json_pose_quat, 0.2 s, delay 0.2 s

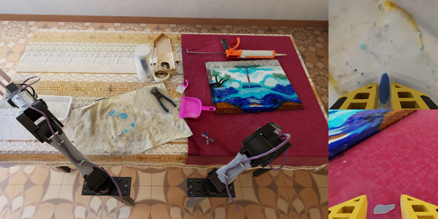R 258 -527 39, 70 -55 -45, -61 -79 1, 31. L 370 636 14, 25 17 -95, 57 -82 0, 9. Camera -148 -16 955, 50 0 -87, 1 -100 1
{"right": {"position": [0.258, -0.527, 0.039], "rotation": [0.176, 0.805, -0.273, 0.496], "gripper": 0.031}, "left": {"position": [0.370, 0.636, 0.014], "rotation": [0.045, -0.942, -0.297, -0.147], "gripper": 0.009}}

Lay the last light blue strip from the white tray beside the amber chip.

{"right": {"position": [0.264, -0.539, 0.093], "rotation": [0.245, 0.772, -0.345, 0.475], "gripper": 0.032}, "left": {"position": [0.368, 0.635, 0.013], "rotation": [0.040, -0.943, -0.298, -0.144], "gripper": 0.000}}
